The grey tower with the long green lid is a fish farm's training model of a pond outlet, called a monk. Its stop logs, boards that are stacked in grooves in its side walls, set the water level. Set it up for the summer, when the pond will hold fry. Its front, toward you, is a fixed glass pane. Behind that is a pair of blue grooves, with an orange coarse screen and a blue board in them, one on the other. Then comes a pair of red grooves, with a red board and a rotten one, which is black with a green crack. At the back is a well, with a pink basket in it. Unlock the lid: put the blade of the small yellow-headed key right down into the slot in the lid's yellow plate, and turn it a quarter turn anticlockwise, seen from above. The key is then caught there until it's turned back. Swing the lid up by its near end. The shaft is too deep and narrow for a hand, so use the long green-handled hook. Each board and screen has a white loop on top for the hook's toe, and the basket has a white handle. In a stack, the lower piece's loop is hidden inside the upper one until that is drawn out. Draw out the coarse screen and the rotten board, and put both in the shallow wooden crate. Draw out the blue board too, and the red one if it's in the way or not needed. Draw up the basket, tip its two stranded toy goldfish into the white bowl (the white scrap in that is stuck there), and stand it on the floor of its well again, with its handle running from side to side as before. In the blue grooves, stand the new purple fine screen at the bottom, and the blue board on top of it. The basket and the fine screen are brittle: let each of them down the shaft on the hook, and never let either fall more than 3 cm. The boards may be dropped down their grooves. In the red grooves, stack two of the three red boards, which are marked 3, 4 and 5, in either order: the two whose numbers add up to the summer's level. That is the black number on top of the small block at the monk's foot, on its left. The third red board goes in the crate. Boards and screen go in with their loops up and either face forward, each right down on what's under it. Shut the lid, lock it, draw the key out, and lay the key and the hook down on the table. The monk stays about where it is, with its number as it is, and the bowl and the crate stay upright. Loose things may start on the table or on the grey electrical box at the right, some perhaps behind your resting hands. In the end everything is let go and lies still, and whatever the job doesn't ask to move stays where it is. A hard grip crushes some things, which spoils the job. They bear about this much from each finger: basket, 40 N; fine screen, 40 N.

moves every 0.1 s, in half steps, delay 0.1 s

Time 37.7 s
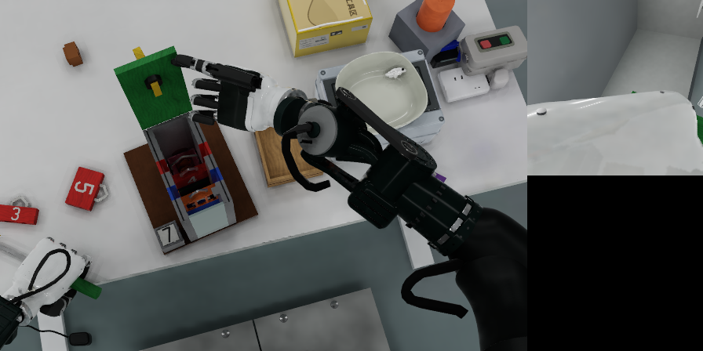C573 R469694351425459552476590536040e562685285 L422778290521597488541502591019e393688212

R478504546
R477504538
R486502519
R501498494e513490505
